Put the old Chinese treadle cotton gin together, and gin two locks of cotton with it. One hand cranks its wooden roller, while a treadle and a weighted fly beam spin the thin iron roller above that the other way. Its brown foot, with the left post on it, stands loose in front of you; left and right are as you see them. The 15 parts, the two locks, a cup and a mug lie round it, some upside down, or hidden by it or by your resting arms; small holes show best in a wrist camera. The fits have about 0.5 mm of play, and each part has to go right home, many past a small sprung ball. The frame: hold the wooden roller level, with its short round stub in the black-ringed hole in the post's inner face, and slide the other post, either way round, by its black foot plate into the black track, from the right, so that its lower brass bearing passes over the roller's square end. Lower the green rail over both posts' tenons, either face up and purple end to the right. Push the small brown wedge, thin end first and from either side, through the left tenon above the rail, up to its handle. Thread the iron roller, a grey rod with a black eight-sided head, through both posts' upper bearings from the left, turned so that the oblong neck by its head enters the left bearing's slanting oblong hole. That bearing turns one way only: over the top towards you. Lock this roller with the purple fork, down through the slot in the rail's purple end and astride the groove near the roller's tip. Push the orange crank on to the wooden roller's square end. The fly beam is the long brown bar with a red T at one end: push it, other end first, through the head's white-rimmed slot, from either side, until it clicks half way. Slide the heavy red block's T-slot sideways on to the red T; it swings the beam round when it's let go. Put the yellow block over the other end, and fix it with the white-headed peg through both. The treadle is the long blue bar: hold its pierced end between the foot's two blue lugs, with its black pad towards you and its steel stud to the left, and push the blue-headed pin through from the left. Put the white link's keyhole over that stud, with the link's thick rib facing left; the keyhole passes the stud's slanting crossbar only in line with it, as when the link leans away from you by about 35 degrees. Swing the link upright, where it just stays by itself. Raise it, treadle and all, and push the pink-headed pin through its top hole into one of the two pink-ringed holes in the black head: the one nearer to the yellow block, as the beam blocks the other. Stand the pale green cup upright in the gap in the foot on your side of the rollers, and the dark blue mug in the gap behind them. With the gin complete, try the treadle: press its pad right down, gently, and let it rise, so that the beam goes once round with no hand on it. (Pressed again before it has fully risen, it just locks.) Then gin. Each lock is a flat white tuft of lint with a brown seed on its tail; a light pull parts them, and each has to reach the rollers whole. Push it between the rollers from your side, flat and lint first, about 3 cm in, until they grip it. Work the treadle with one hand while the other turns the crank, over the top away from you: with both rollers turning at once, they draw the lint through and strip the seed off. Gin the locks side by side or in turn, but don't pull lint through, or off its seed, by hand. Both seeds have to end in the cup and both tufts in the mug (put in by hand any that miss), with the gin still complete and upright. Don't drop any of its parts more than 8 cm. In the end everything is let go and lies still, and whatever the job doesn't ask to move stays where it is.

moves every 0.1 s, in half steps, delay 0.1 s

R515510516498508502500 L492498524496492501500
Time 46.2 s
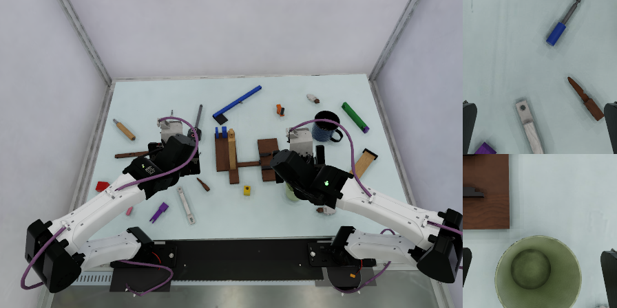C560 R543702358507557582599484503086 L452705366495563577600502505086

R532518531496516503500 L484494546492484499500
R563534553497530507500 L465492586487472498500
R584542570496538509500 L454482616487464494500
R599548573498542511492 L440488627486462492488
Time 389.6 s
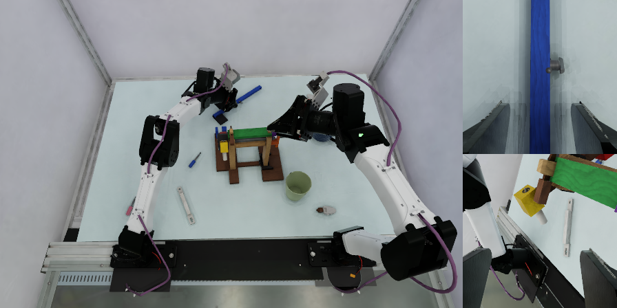C560 R523670369418535545550581529058 L498737454568550553561500421040

L503514504
L502512502
L502508502
L502506502
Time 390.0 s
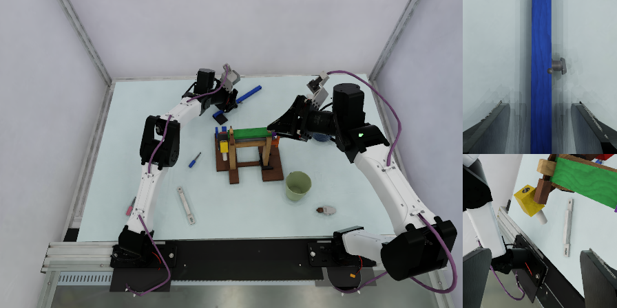C560 R523670369418535545550581529058 L498738454569549553561501421040

L502506500
L502506500
L502506500
L500510498
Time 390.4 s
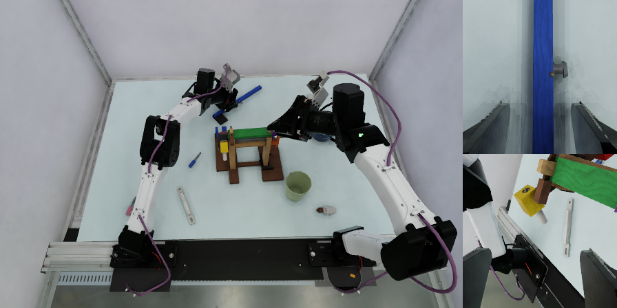C560 R523670369418535545550581529058 L498737455569548554561502421040

L499512496
L499512494
L499508496
L500504498
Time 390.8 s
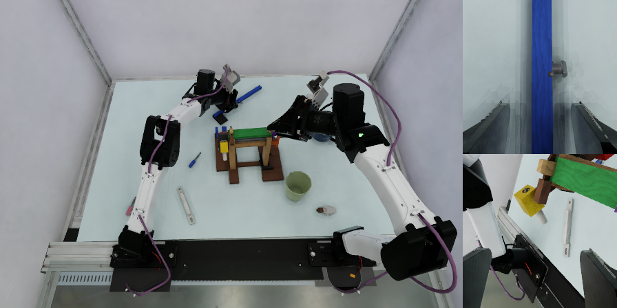C560 R523670369418535545550581529058 L498739454569548554561501421040

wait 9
L500502500
L502506500
L502506500500500500460
L502506500500500500460
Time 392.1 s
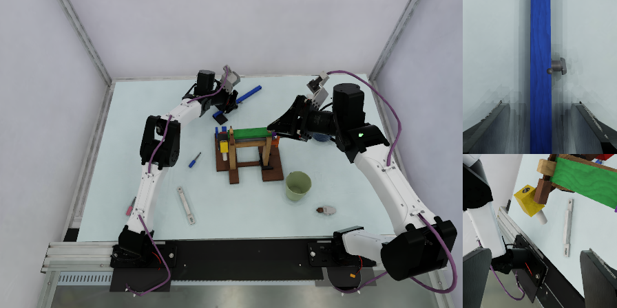C560 R523670369418535545550581529058 L498739454569549554561501421026

L502506500500500500474
L502504500500500500487
L502506500500500500487
L502504500500500500487
L500504500
L502504500
L502504500
L502504500
L502504500
L500504500
L500504500
L500504500
hold
L500504500
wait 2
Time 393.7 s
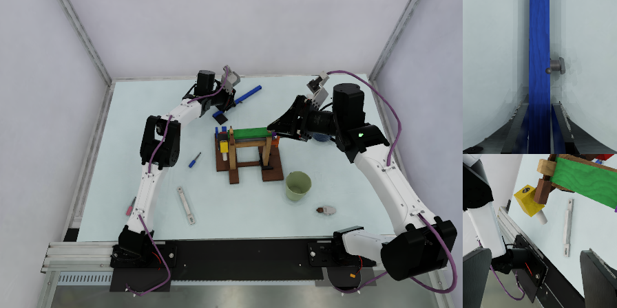C560 R523670369418535546550581529058 L498739454569548553560501420014

hold
R492490489509498492500 L500478498
R483480477518496487500 L500454498
R477468464531494478500 L503422493498498498490
R475462454540494472500 L504392489495498497490
R481460453547496469500 L513354471486492490490
R486462458549498467500 L518318452479484484490
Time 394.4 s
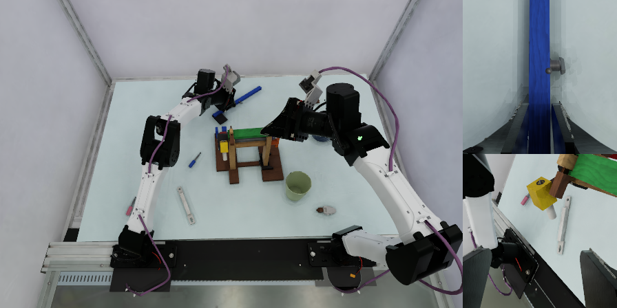C560 R518665364418535545554573541058 L498739453569551552561499421014

R489470465549500467500 L523290429471478477490
R493476471548500465500 L529268413471476473490
R496480476550502464505 L529266403470474469490
R498476480553502466505 L521288394466470470490
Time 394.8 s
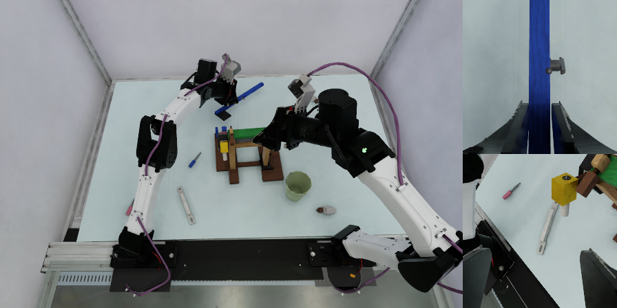C560 R512658355420535548560551562059 L502718444569553549566479428014

R501472484553504468508 L511322384458468471490
R501468486555504469505 L504350377452468474490
R502464487555506469507 L498366370449468477490
R500462490556506471505 L496370369449468477490
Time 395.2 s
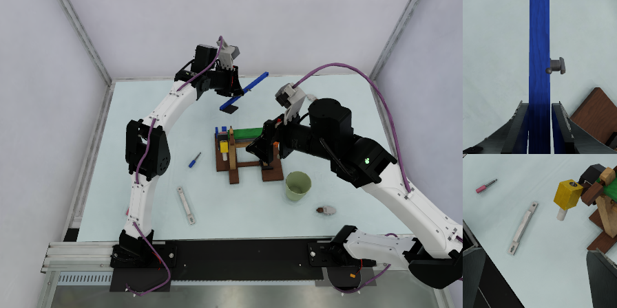C560 R508655350422534552561530573068 L505699432570552548570461440014

R501460492558508471507 L491372363451466477490
R501458494558508473505 L489370362453466476490
R499456494558510473508 L484374359453466476490
R495452495558510475506 L480378361453466478490
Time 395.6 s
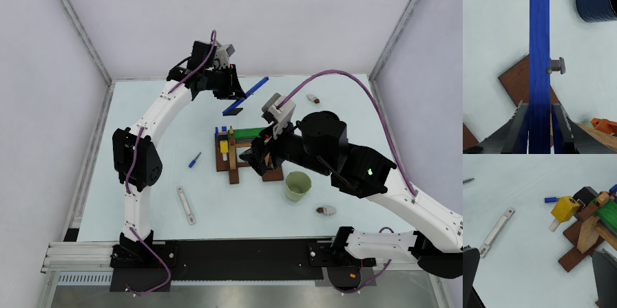C560 R505649344423529557559499580077 L506684413569557545572440464014

R491448496559512477509 L476390360453464478490
R487448494559514479505 L472400359452464481490
R482448493559516479500 L467410358452464481490
R482444489559516481500 L464414358452464481490
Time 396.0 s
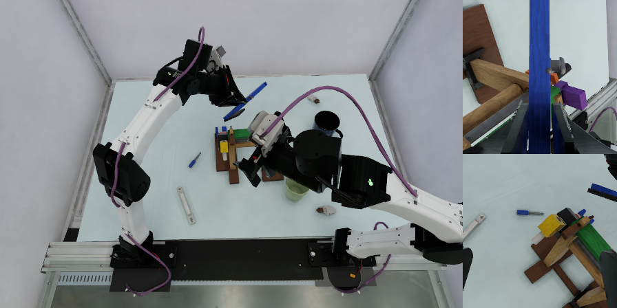C560 R501645339424524561556475579085 L504673398569559543569430485014

R483442487560518483500 L458422359452462481490
R485442483560520483500 L456428360452462482490
R485444483558522481500 L452436364452462484490
R484448481558524481500 L451442369452462484490
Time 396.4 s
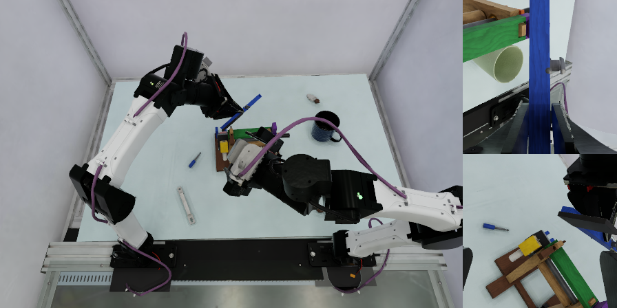C560 R495639332426513566551445567085 L500663377568562540562423514014

R488456490550524483500 L453458389457466488490
R495464493542524484500 L456470404464470490490
R505474505529520491500 L462480428472476493490
R510484508517516495500 L467488441477480496490
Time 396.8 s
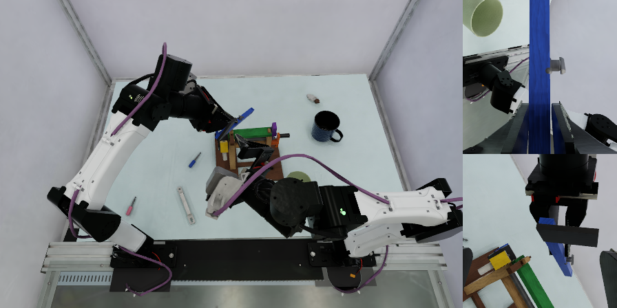C560 R491634328430504572548428550085 L496658364567564538554423535014

R512490510508512499500 L474490458486486499490
R509496506504510501500 L478490468492490499490
R507500505502508502500 L481490473496494501490
R505500505502506502500 L481490475
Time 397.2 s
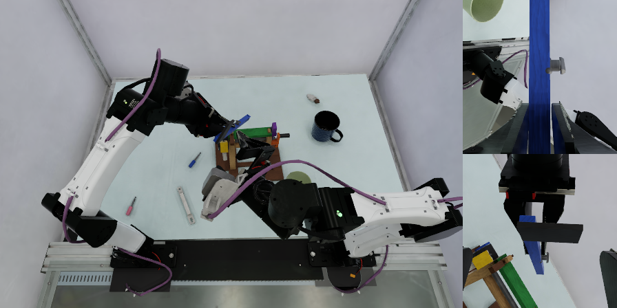C560 R492632329433502574549426546085 L495658362566566537551425542014

R503504504 L481490475
R500506500 L481490475
R498510500 L483490477
R498512498 L488492482
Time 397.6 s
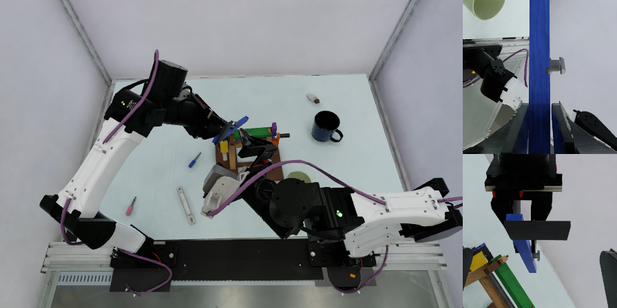C560 R493631330435500576552427545085 L493657360565566537551425543014

R498512498 L495496493
R498510498 L500506502
R498504500 L503508506
L503506508
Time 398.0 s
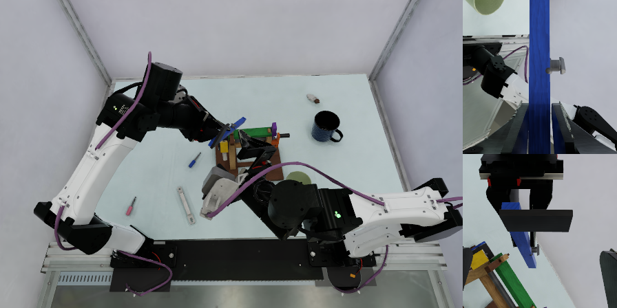C560 R492632330435501576551426545085 L492656358565566538551425543014

L503506508
L503506506
L503504506
hold
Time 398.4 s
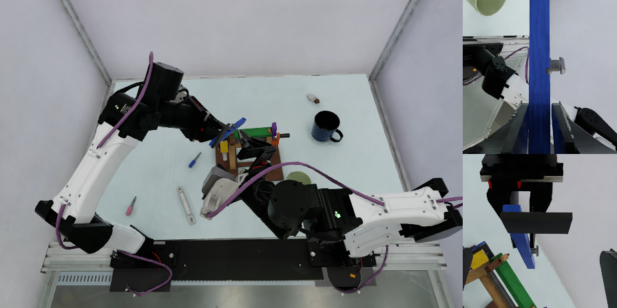C560 R492632330435501576551426545085 L493657359565566537551426543014

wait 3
R496506511
R490508524
R486512535
R486514543
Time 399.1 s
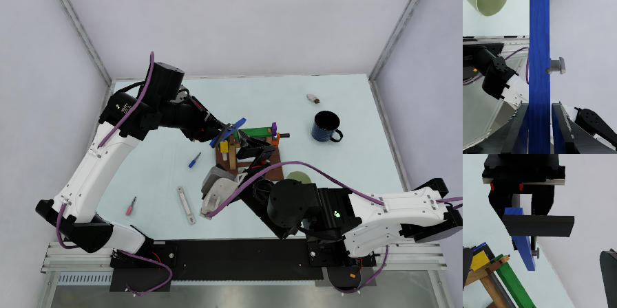C560 R492633332434501575550426545085 L493657359565566537551426543014

R485512531
R482510526
R482506524
R485504527
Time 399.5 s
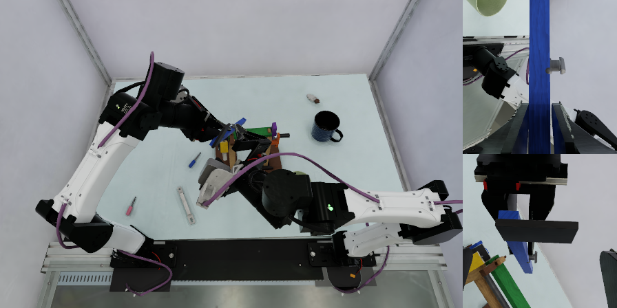C560 R490635336434503575548425545085 L493657359565566537551426543014

R488502523499500506500
R487500519499500506500
R487500519499500506500
R488500523499502506500
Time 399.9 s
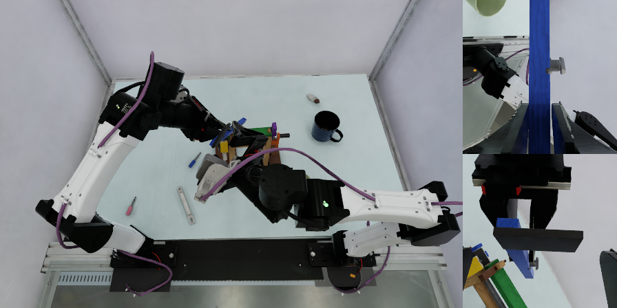C560 R489636338434503575548425545085 L493657359565566537551426543014

R489500527499502506500
R491500520499502506500
R495498515499502506500
R496496509499500506500
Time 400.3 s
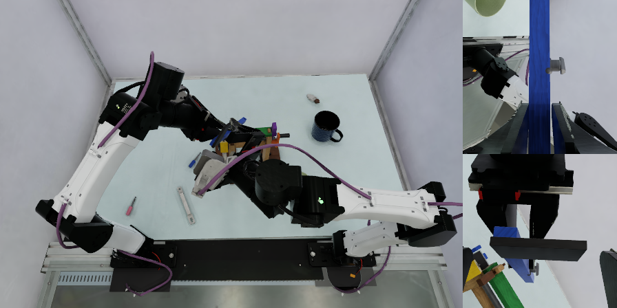C560 R488637340434503575548425545085 L493656359565566538551425543014

R496496509499502506500
R498496509499502506500
R498496511499502506500
R499496508499502506500
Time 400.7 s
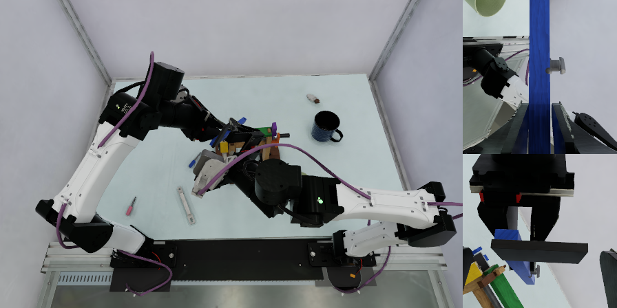C560 R488637341434502575549425545085 L493656359565566538551425543014

R499498506
hold
hold
hold
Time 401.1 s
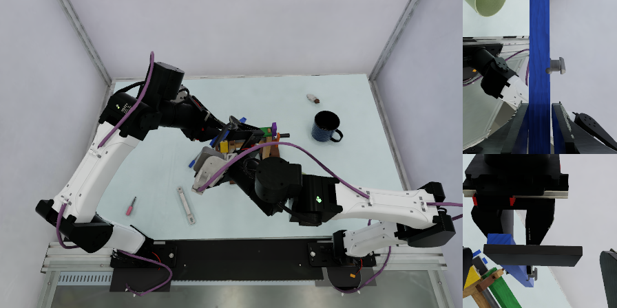C560 R488636342434501575550426545085 L493656359565566538551425543014

R500502500500500500460
R500502500500500500460
R500500500500500500460
R500500500500500500460
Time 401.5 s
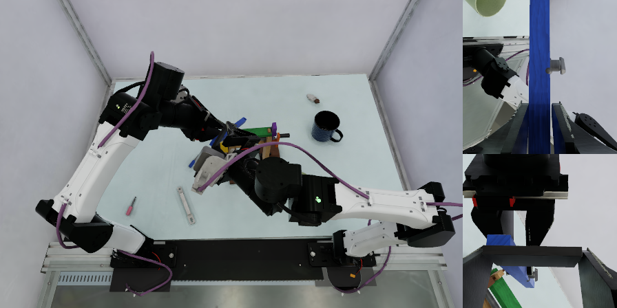C560 R488636342434501575551426545055 L493657359565566538551426543014

R500500500500500500460
R500500500500500500460
L500498498500500500525
L500498498500500500525
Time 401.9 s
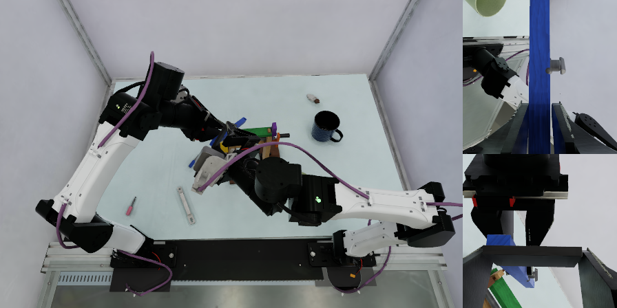C560 R488636342434501575551426545055 L493657359565566537551426543014

L500498498500500500523
L500500500
hold
hold
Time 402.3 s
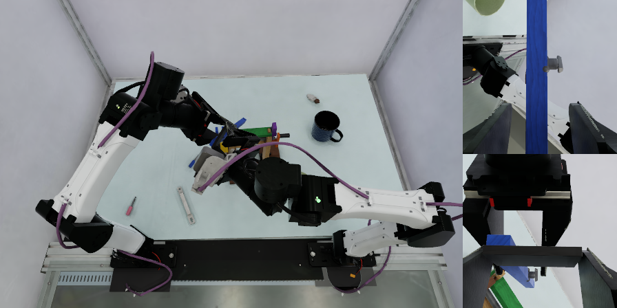C560 R488637342434501575551426545055 L493656359565566537551425543037

hold
L480488502
L462478503
L447464500
L436460496
L441468489499504504500
L446478482495506505500
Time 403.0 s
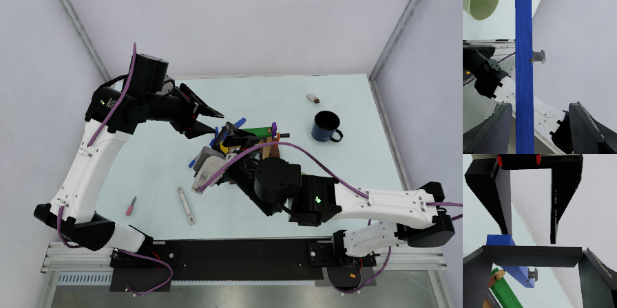C560 R488637342434501575551426545055 L485649362565563542548423543037

L466494480493508505500
L480502479493508505500
L492508479495508505500
L495506485496506503500
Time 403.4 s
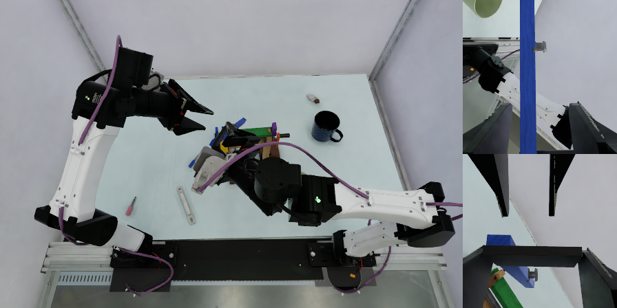C560 R488637342434501575551426545055 L481648361565565540549424543037

L494502487
L494502489
L494502491
L495500493
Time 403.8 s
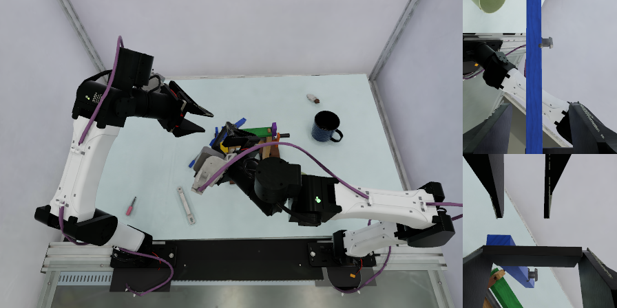C560 R488637342434501575551426545055 L481648360565566538550425543037

L497498496
L498496498
L500496498
L500496500
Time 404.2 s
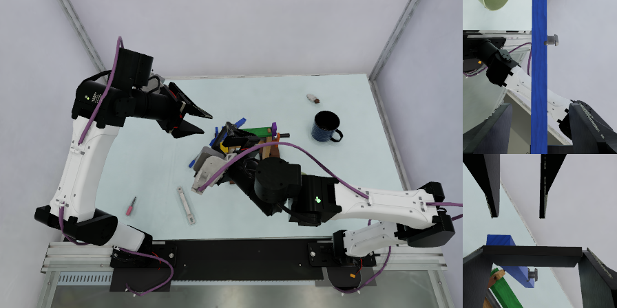C560 R488637342434501575551426545055 L481648359565566537551426543037

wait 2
L496514509509504504500
L493530516518508509500
L487558529529514515500
L483578542538516519500
